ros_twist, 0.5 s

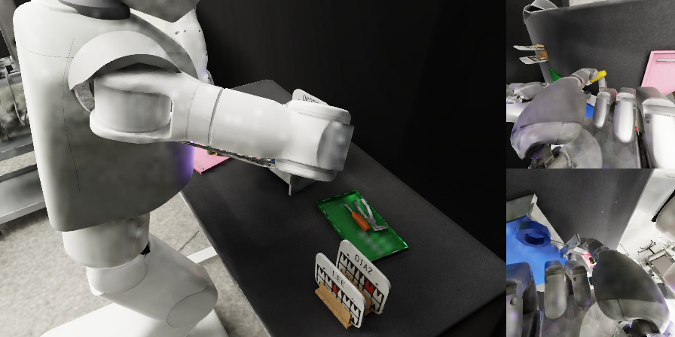R 365 -35 113, -9 8 -99, -78 -63 2, 16, tips -47 -81 194, -45 -104 194, -30 -74 98, -9 -79 96, 11 -86 85. L 278 67 107, -31 -49 -82, 66 51 -56, 9, tips -45 86 191, -46 105 194, -25 80 101, -5 81 94, 14 86 83. Camera -126 -782 819, 40 66 -63, 86 -52 0

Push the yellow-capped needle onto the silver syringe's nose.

right_twist: {linear: {x: 0.000, y: 0.000, z: 0.000}, angular: {x: 0.00, y: 0.00, z: 0.00}}
right_gripper: {position: 0.000}
right_thumb: {thumb_x: 0.000, thumb_y: 0.000, thumb_z: 0.000}
right_index: {index_x: 0.000, index_y: 0.000, index_z: 0.000}
right_middle: {middle_x: 0.000, middle_y: 0.000, middle_z: 0.000}
right_ring: {ring_x: 0.000, ring_y: 0.000, ring_z: 0.000}
right_little: {little_x: 0.000, little_y: 0.000, little_z: 0.000}
left_twist: {linear: {x: 0.007, y: -0.008, z: 0.001}, angular: {x: 0.00, y: 0.00, z: 0.00}}
left_gripper: {position: 0.000}
left_thumb: {thumb_x: 0.000, thumb_y: 0.000, thumb_z: 0.000}
left_index: {index_x: 0.000, index_y: 0.000, index_z: 0.000}
left_middle: {middle_x: 0.000, middle_y: 0.000, middle_z: 0.000}
left_ring: {ring_x: 0.000, ring_y: 0.000, ring_z: 0.000}
left_little: {little_x: 0.000, little_y: 0.000, little_z: 0.000}
